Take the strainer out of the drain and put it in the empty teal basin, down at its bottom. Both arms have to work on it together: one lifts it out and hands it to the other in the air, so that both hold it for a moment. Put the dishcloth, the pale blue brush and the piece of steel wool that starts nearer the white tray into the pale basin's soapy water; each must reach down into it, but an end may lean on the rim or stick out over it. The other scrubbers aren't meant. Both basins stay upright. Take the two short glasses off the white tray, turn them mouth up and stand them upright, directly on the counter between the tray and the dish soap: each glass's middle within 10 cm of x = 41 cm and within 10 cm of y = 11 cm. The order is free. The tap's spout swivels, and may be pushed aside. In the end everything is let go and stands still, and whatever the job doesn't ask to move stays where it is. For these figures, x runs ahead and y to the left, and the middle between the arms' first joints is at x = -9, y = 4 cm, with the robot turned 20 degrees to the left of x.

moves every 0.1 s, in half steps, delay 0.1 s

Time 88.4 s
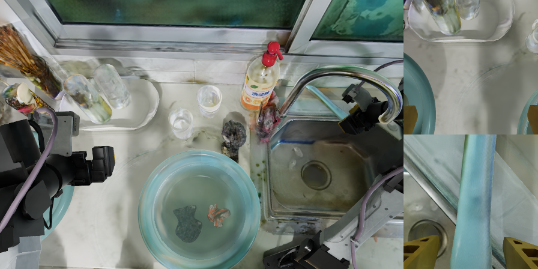C569 R618691335469592526571504570054 L439631286497582557600502503093

R506508494496502499490
R503508491494502500490
R502510490494502500490
R502510488493502502490
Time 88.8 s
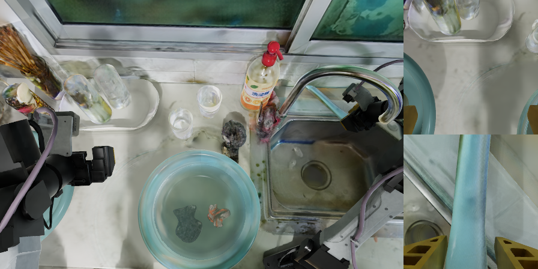C569 R619691335470592526571503570039 L439631286497582557600502503093

R503510492496502501490
R503508492496502501490
R503510492496502501495
R503510492496500501495
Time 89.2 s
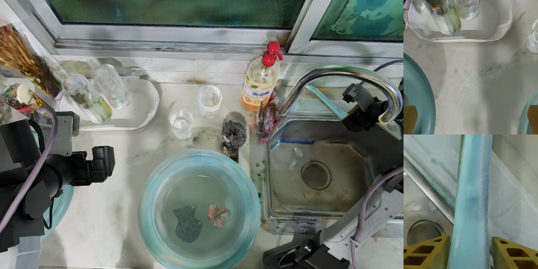C569 R619691335470592526572504570036 L439631286497582557600502503093

R503510492496500501495
R503510492496500501505
R505510493
R504510495
R504510495
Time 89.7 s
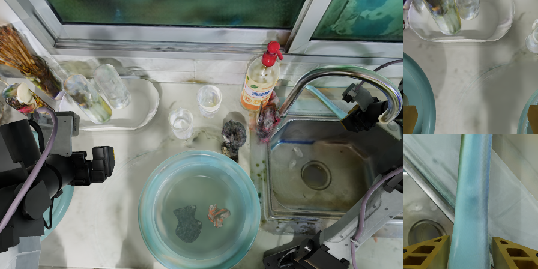C569 R618691335469592525572505570036 L439631286497582557600502503093

R504510495
R504510495
R503510497
R514496486
R524484475
R551482453
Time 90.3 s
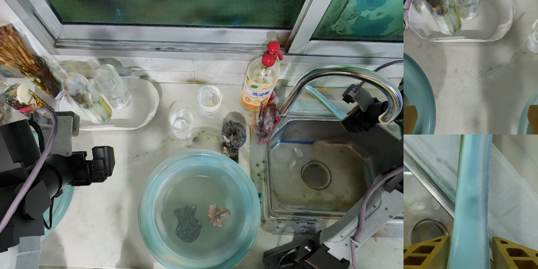C569 R618691333468592523572508569036 L439631286497582557600502503093

R577482439505498493500
R593478430510498491500
R593474425510494491500
R573460422515492495500
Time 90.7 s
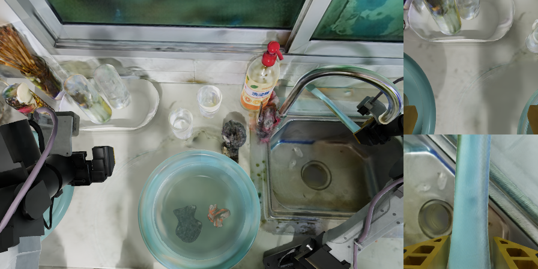C569 R628692321467592520574512566036 L439631286496582557600502503093

R557444425520490497500
R535434438524488498500
R525418454529488496500
R519410482535488491500
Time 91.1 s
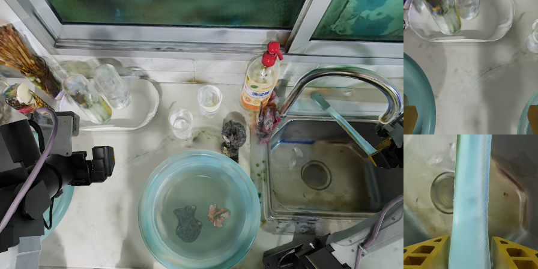C569 R635692304461591517574519564035 L439631286496582557600502503093

R516410497536490490500
R511424510532492488500
R509434516527494489500
R510440520523496489500
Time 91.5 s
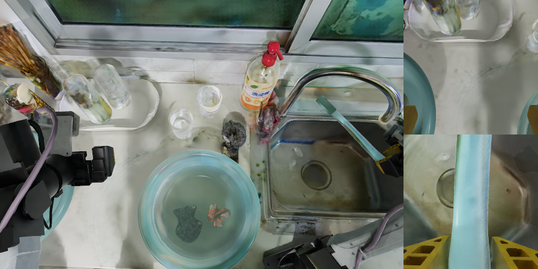C569 R636688300460589521572516567035 L439631286496582557600502503093

R511440523523496489500
R513440524523496489500
R513440524523496489500
R513444522521498489500
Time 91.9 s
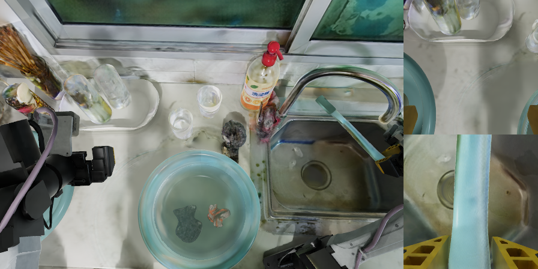C569 R636687300460589523571515568035 L439631286496582557600502503093

R514454516516500491500
R511472510509500493500
R508490507
R507498505
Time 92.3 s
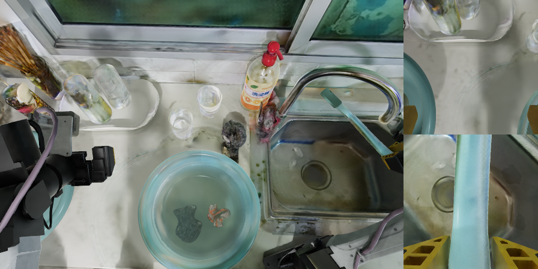C569 R637681302463588529571507570035 L439631286497582557600502503093

R507500505
R506500502
hold
hold
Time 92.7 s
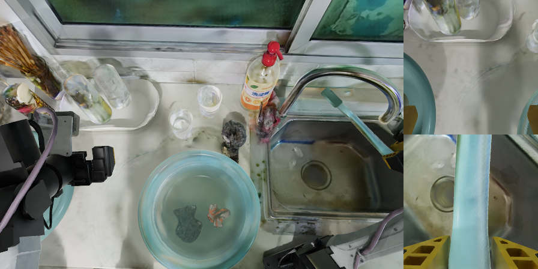C569 R637681302463588530571506570035 L439631286497582557600502503093

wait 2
R490500475500502500500
R479496452501502503500
R458490404504504506500
R444486373506504506500
R422482370507502509500
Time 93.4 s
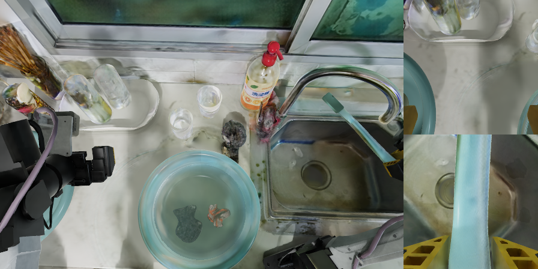C569 R636680296465588532573505568035 L439631286497582557600502503093

R406480383510498508500
R378480420510488512500
R355480448510482514500
R345480482507478515500
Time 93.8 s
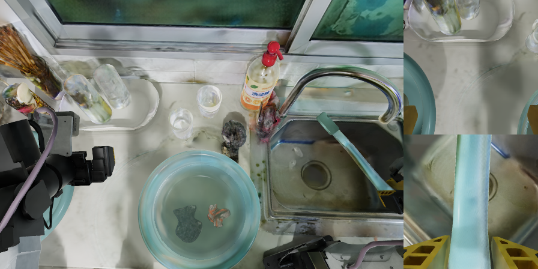C569 R621674275463586536574504567035 L439631286497582557600502503093

R341480504505478515500
R339478521505480517500
R343478522501488520500
R348474526498496523500
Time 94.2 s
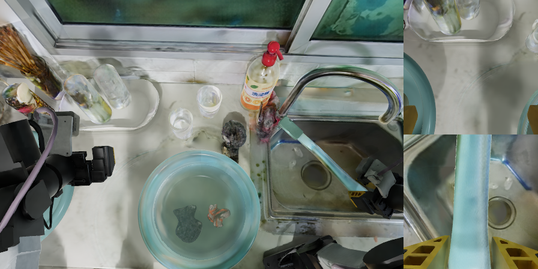C569 R598668276458584534563500578035 L439631286497582557600502503093

R352472527497502525500
R358470529496510524500
R363468531495516526500
R369466533490522526500
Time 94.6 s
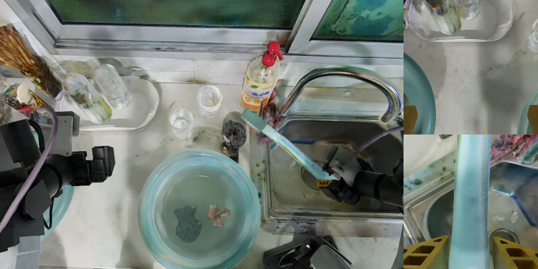C569 R579662282454582535557497582035 L439631286497582557600502503093

R373468533487524529500
R375474527483528530500
R378480520479532529500
R382490508479538524500
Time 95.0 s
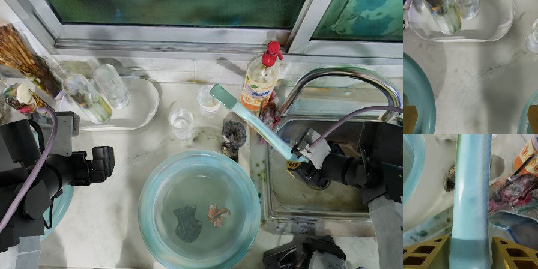C569 R555651292449574543557492582035 L439631286497582557600502503093

R387500500478544520500
R394514487479552518500
R399524485480560514500
R408534477484566514500
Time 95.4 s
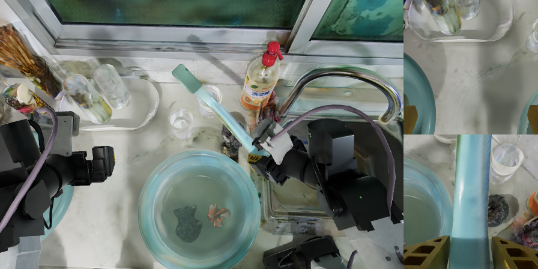C569 R534644293444567548561495579035 L439631286497582557600502503093

R416536480490572511500
R426550480495580509500
R431558484502586507500
R459588485508592503500
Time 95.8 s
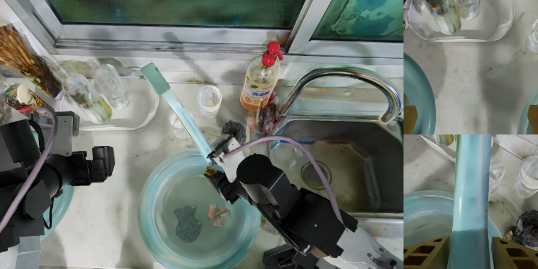C569 R508644283447563557575503566035 L439631286497582557600502503093

R484602486514594503500
R509610493518586504500
R518610496519576505500
R523602500519556505500
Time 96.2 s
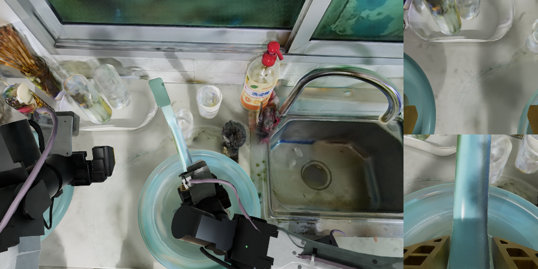C569 R497659277469563571592502539035 L439631286497582557600502503093

R519598500518540504500
R523588502515528499500
R523582500513518494500
R527564501512514491500
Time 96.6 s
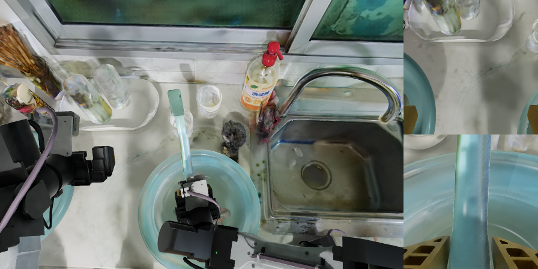C569 R495673276478559578597506524035 L439631286497582557600502503093

R530552500510510491500
R529536502510508491500
R531526503510508489500
R531522503510508489500
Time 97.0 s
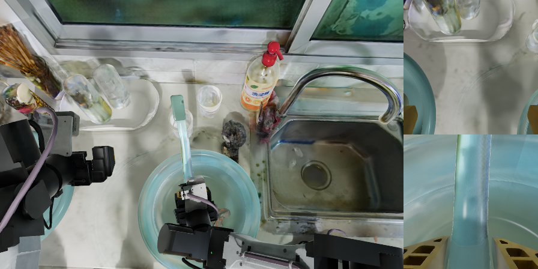C569 R495679276478558579597507522035 L439631286497582557600502503093

R531520503510508489500
R531520503510506489521
R529520502510506489521
R527518501508506490512
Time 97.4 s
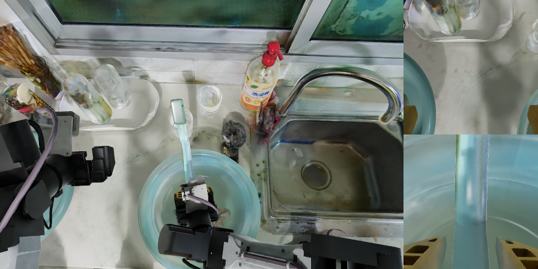C569 R496680276480557580598505521049 L439631286497582557600502503093

R516508502505504493500
R510502502
R504502499
R503504499
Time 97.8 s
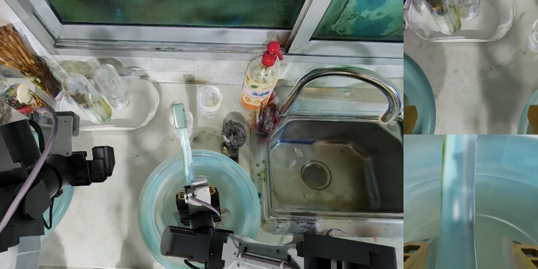C569 R498681276483555582598502519055 L439631286497582557600502503093

R503504499
hold
hold
hold
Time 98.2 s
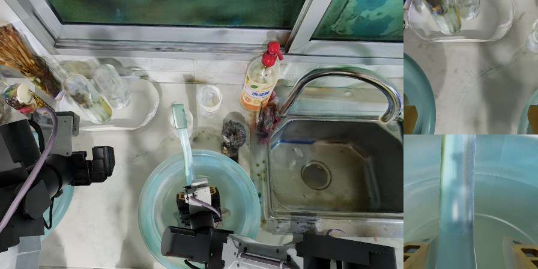C569 R499681276484555582598501519055 L439631286497582557600502503093

hold
R501480492
R502458484
R494416476501500509500
R478376473503502520500
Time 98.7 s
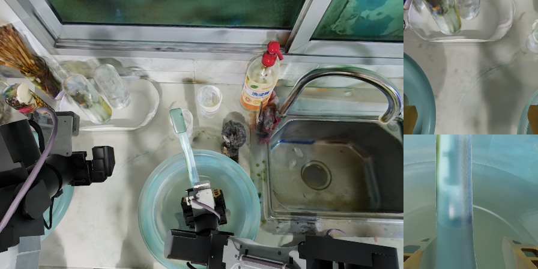C569 R503681274489558581598491520055 L439631286496582557600502503093

R468350471505504527500
R468346471504504529500
R472358473504504529500
R475370476502506529500
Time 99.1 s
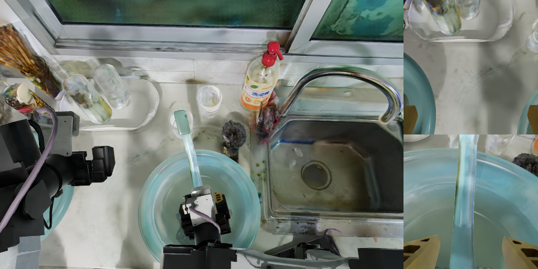C569 R503666269489558581597488521055 L439631286496582557600502503093

R480390480501506526500
R480402484501506528500
R483420489501504526500
R486432493502504524500
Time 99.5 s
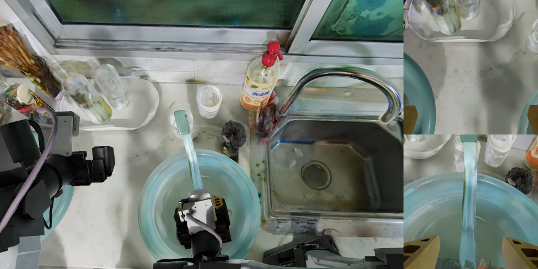C569 R501651265488557581598492520055 L439631286496582557600502503093

R489448496501502520500
R488456498501502520500
R489460500502502518500
R489462500501502515500
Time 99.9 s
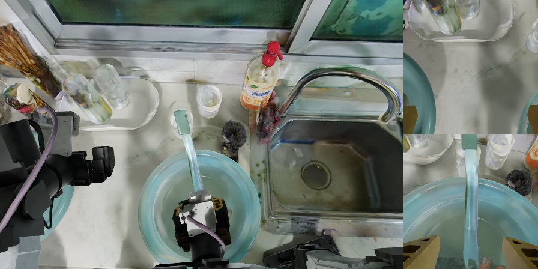C569 R501648264487557581598495519055 L439631286496582557600502503093

R489462500501500515500
R489464500501500515500
R493470502502500513500
R495482502502500507500
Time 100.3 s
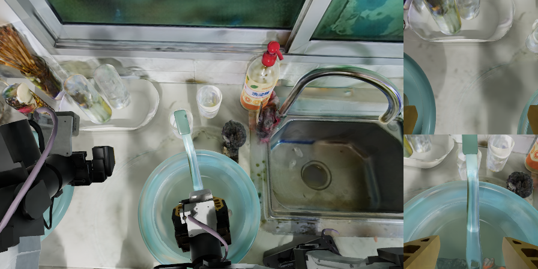C569 R501645264486556582598497519055 L439631286496582557600502503093

R496492501
hold
hold
hold
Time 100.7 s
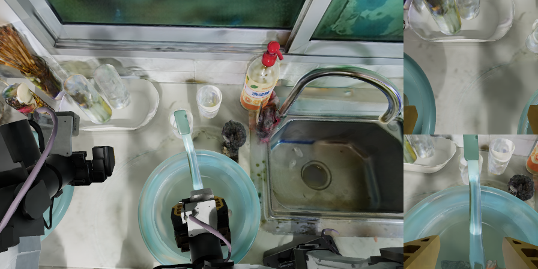C569 R500643264484555582598501519055 L439631286496582557600502503093

hold
hold
hold
hold
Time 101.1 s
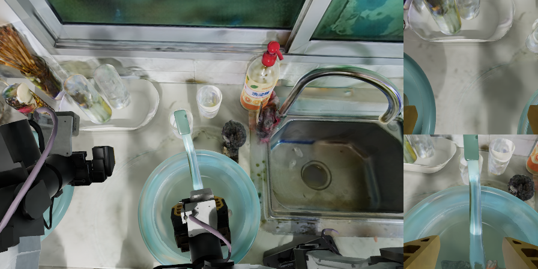C569 R500643264484555582598501519055 L439631286496582557600502503093

hold
hold
hold
hold
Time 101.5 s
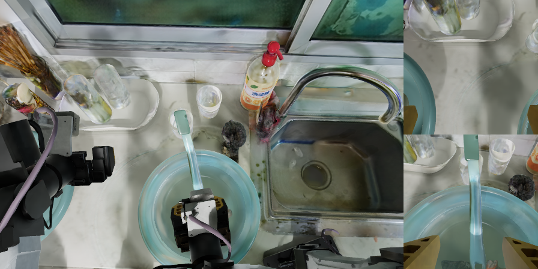C569 R500643264484555582598501519055 L439631286496582557600502503093

hold
hold
hold
hold
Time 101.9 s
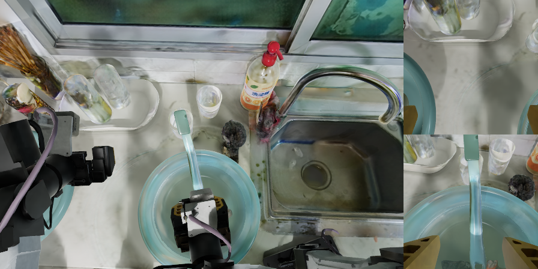C569 R500643264484555582598501519055 L439631286496582557600502503093

done
